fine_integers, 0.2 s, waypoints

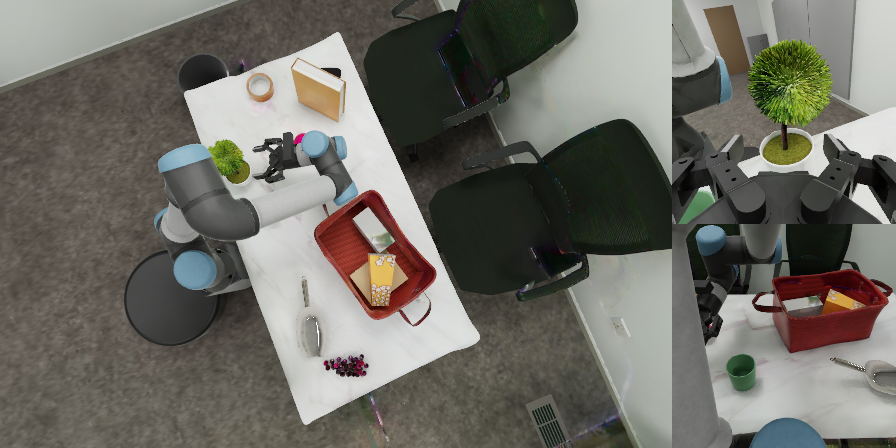R 297 241 149, -91 33 -26, 37 91 -16, 84. Camera 383 -184 1508, 5 10 -99, 90 -43 0
29658,24079,14945,-4660,-17804,-1232,8449

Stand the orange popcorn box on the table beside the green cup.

33209,21135,21662,-5948,-18443,-1063,8423
